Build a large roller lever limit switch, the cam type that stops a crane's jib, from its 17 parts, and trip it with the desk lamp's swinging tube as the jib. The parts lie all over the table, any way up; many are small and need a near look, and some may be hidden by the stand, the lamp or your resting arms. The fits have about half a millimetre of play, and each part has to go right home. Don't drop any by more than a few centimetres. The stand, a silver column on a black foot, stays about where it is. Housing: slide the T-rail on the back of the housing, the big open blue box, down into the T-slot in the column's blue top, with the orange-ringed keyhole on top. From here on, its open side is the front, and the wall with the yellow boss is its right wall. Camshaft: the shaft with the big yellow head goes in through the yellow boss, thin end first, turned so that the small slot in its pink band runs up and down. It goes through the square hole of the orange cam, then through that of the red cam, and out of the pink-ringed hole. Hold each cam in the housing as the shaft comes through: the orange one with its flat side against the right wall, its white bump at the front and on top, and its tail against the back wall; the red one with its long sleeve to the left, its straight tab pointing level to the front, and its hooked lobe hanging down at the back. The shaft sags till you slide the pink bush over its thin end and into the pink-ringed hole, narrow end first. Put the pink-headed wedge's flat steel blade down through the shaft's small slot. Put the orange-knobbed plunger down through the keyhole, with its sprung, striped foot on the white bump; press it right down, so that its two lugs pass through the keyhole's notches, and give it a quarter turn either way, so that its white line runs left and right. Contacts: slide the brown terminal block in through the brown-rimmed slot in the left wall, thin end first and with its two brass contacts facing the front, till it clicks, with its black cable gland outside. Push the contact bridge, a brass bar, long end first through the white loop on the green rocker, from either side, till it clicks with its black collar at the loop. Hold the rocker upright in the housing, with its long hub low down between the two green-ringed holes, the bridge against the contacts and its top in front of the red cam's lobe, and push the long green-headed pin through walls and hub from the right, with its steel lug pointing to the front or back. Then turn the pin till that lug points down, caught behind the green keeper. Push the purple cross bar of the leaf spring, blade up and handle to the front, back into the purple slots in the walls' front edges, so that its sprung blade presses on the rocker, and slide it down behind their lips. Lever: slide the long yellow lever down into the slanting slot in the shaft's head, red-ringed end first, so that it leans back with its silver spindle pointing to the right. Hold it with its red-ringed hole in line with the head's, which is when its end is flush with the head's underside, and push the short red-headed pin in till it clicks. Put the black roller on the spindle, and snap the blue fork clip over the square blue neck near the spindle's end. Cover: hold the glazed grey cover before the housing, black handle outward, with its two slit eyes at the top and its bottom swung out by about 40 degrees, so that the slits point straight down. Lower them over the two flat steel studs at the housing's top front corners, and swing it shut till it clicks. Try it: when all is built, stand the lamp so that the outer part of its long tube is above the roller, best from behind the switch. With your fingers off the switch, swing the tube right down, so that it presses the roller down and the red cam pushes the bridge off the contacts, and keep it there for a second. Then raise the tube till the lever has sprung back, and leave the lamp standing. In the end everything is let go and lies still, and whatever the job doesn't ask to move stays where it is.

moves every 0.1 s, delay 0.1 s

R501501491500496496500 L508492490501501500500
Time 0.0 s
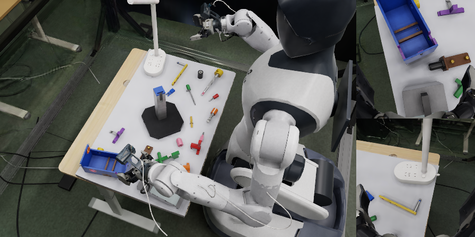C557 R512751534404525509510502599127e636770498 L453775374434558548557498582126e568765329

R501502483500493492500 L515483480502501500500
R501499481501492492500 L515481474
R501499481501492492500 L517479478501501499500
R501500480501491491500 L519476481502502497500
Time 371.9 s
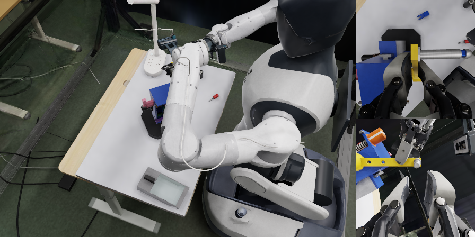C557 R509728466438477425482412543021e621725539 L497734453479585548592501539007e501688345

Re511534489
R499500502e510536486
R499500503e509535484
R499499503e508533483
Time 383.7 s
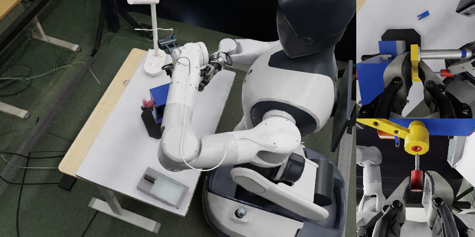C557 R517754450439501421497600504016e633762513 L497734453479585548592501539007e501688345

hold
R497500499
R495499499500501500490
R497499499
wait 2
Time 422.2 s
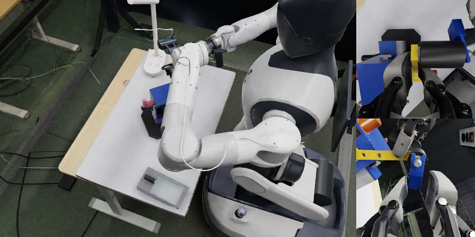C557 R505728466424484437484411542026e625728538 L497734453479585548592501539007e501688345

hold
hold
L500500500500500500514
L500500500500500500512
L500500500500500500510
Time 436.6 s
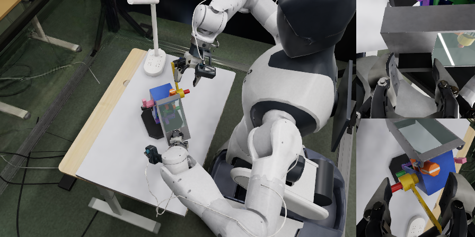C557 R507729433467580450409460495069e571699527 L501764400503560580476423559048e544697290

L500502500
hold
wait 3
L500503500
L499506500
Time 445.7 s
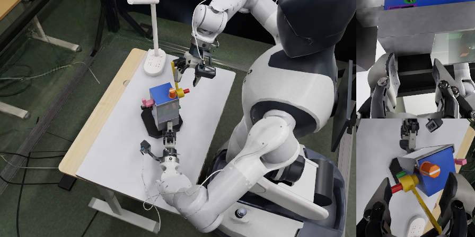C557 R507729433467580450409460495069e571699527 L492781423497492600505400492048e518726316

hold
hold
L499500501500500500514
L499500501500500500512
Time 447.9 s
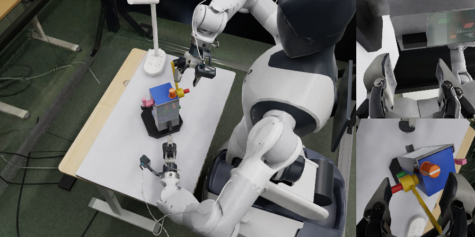C557 R507729433467580450409460495069e571699527 L492782407497491600505400492059e528727306

L500501497e508507497
hold
hold
hold
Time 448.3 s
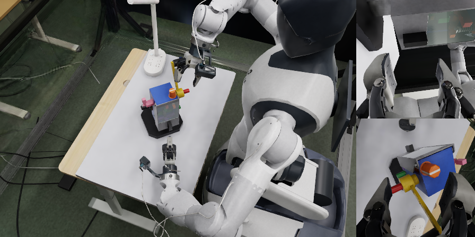C557 R507729433467580450409460495069e571699527 L492782405497492600505400492059e530729306

hold
R500490503493505498490
R499480506486509497490
R496477511484511497493
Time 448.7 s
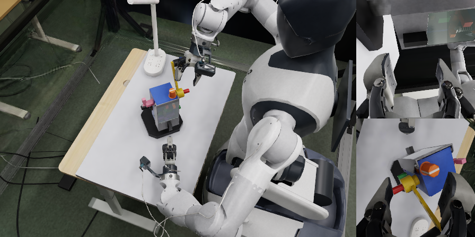C557 R507726434466578447408461502064e573700528 L492782405497492600505400492059e530729306

R494481512484511497500
R491485514484512497500
R490487516484513497500
R488490520485513498500
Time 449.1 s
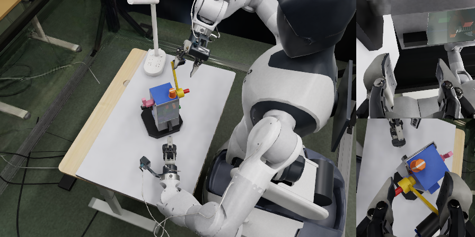C557 R504719439459565436409469526060e580703533 L492782405497492600505400492059e530729306

R486492522485513498500
R485495526486514498500
R484497529486515498500
R484500531487515499500
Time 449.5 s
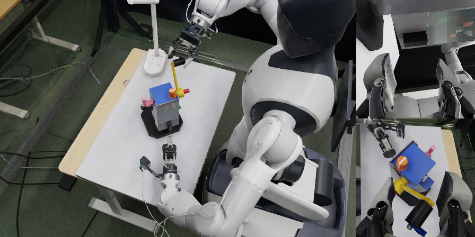C557 R497715450446551433417480552060e590708537 L492782405497492600505400492059e530729306

R484503533488514499500
R489503523493509499500
R489504524494510500500
R487504529492512500500
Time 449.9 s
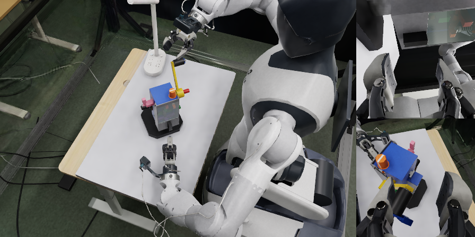C557 R492715459437544436425487565060e596712539 L492782405497492600505400492059e530729306

R489507529493511500500
R489509528494510500500e513511502
R489510531494511500500e514511501
R489510533493512500500
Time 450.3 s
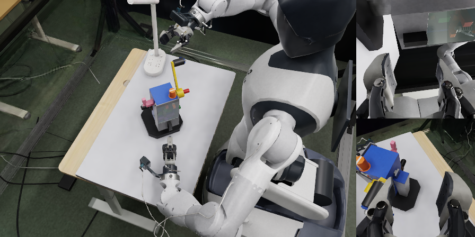C557 R487718471427537443437494577060e602714540 L492782405497492600505400492059e530729306

R490511534494512500500
R490513535495512500500
R490514536495512500500
R494511523497508500500
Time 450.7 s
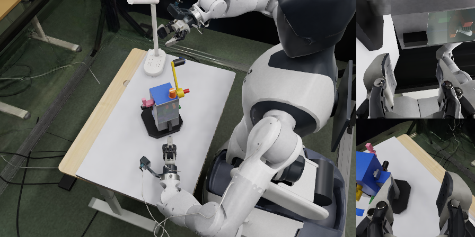C557 R483721485418532453451500587060e608717541 L492782405497492600505400492059e530729306

R496512523498508500500
R495513528498510501500
R494517534497512500500
R496513524498508500500
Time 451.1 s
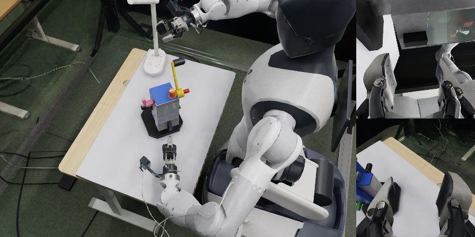C557 R480726497411529465465504594060e612718541 L492782405497492600505400492059e530729306

R497513524498508500500
R497514530498510501500
R497519535499511501500
R498514524499508500500
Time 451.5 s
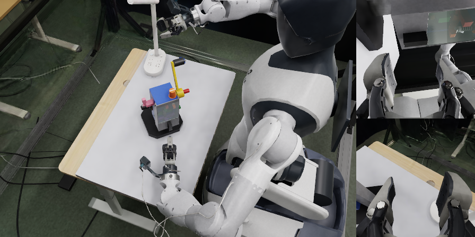C557 R479730507407526475475505597060e615718541 L492782405497492600505400492059e530729306

R499515524499508500500
R499515529500510501500
R500520536500512500500
R500514523500508500500
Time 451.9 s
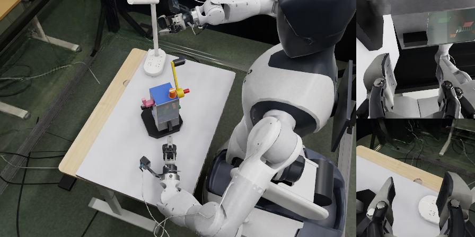C557 R478736520404525489490506599060e617719541 L492782405497492600505400492059e530729306

R501514524501508500500
R502516529501510501500
R503519532501511501500
R503516523501508500500
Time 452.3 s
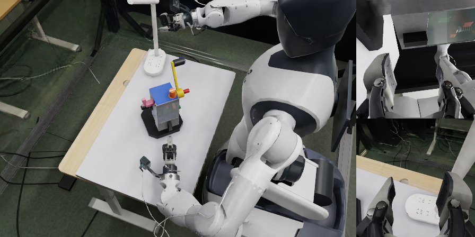C557 R478740529403523501502504600060e618720540 L492782405497492600505400492059e530729306

R502514518502507500500
R501512516502506501500e500508499
R501512513501505500500e500508499
R501509511501505500500
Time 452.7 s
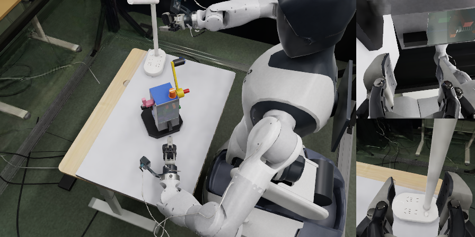C557 R479745537403522511511502599060e619721540 L492782405497492600505400492059e530729306

R500506508501504501500
R500506506501503500500
R500507506501503500500
R500507506
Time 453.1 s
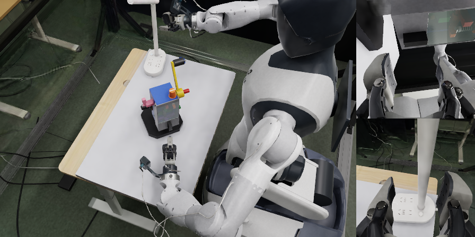C557 R479747541404521517518500598060e618723540 L492782405497492600505400492059e530729306

R500507505500502500500
R500506504501503500500
R500504501
R500503499
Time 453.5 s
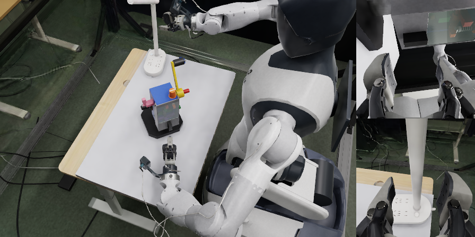C557 R479749543404520520521499598060e618723540 L492782405497492600505400492059e530729306

hold
hold
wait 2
R492503500499499500477
R486504502499500500477
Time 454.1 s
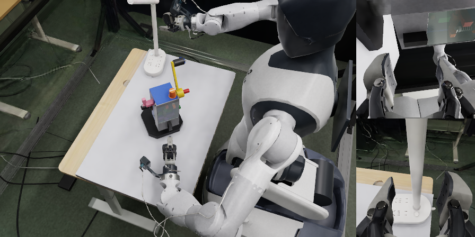C557 R479749543404521520520500598056e617723540 L492782405497492600505400492059e530729306

R487503504500500500485
R489501504
R490501503
R491501502
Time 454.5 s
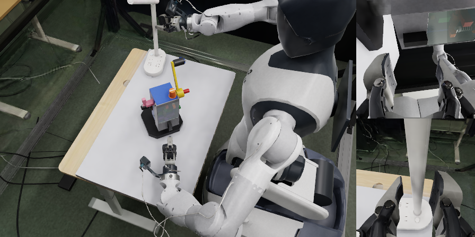C557 R474751544404521520520500598038e613725539 L492782405497492600505400492059e530729306

R493501502
R493501502
R493501502
R494500502
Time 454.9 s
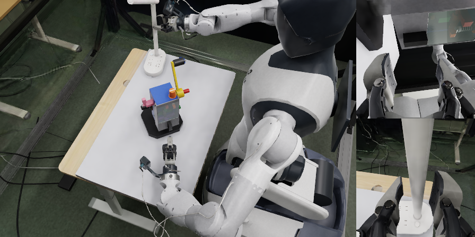C557 R471751544404521520520500598038e610726539 L492782405497492600505400492059e530729306

R496500502
R496499501
R498499501500500500462
R499499500500500500462
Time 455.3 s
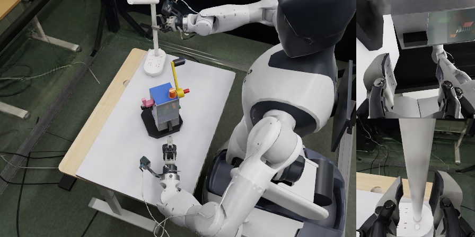C557 R470752545404521520520500598031e609727539 L492782405497492600505400492059e530729306

R500499500500500500475
R500499500500500500477
R500499500500500500477
R500499500500500500477
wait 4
R500490500
R500480499
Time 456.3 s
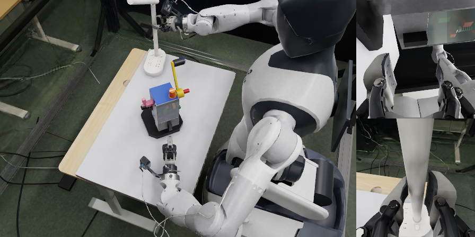C557 R470752545404521520520500598023e609727539 L492782405497492600505400492059e530729306

R500479493500494501490
R500480488501489502490
R500485487500487502490
R501489488500487502490
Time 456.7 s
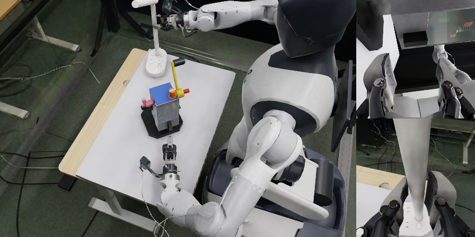C557 R471748539403523506506500600023e611725539 L492782405497492600505400492059e530729306

R501490488500487502490
R501491488501487502490
R501491488501487503490
R501492489500488502490
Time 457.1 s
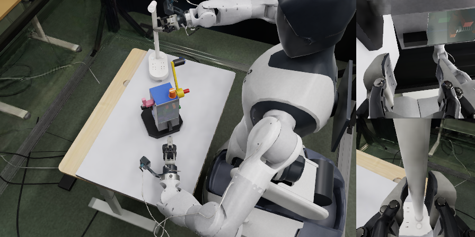C557 R472748533403523489488500599023e611724540 L492782405497492600505400492059e530729306

R501492489499488502490
R500492490500490502490
R499492492500492502490
R498494495499495502490
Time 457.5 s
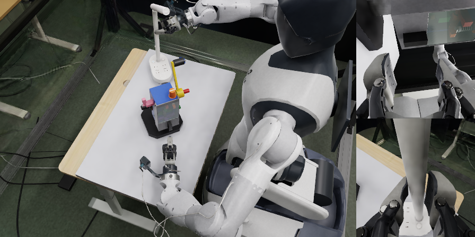C557 R473748528407523473472500596023e610724540 L492782405497492600505400492059e530729306

R498497497499496502490
R499500497500497502490
R499501497500497502490
R499500496499497502490
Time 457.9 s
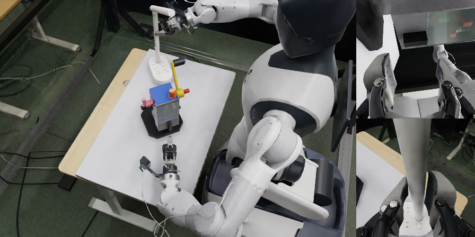C557 R473749526408523467466499594023e609724539 L492782405497492600505400492059e530729306

R498497498
R498495500
R498494501
R498494500
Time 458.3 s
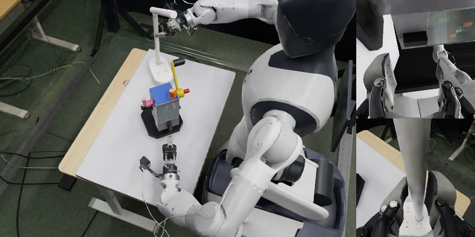C557 R473750525409523466465500594023e609725539 L492782405497492600505400492059e530729306

R498494500
R498493500
R499494500
R499494500
R498494500
R498493500
R498493500
R499493500
R499493500
R497494501499500501490
R496495502499500500490
R495494503498501500490
R495493503
R496494503498500501490
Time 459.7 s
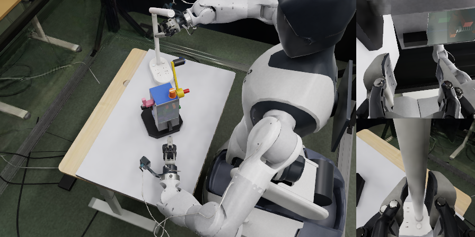C557 R472751526409524466465501594023e608725539 L492782405497492600505400492059e530729306

R496495503
R497495502
R498496501
R498496500
